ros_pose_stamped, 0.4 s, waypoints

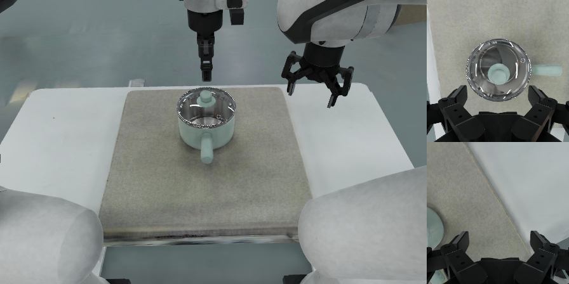R 384 -247 239, 0 0 -100, -50 -87 0, 85. L 470 -7 268, 0 0 -100, -100 -1 0, 85. Camera -195 -14 722, 68 -1 -74, -2 -100 -1
right_pose: {position: {x: 0.3845, y: -0.2469, z: 0.2388}, orientation: {x: -0.966, y: 0.259, z: 0.000, w: 0.001}}
right_gripper: {position: 0.0848}
left_pose: {position: {x: 0.4704, y: -0.0071, z: 0.2682}, orientation: {x: 0.711, y: -0.703, z: -0.002, w: 0.001}}
left_gripper: {position: 0.0848}

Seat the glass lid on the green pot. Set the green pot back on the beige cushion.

right_pose: {position: {x: 0.3838, y: -0.2468, z: 0.2382}, orientation: {x: -0.966, y: 0.259, z: 0.000, w: 0.001}}
left_pose: {position: {x: 0.4658, y: -0.0038, z: 0.2694}, orientation: {x: 0.706, y: -0.708, z: -0.001, w: 0.003}}
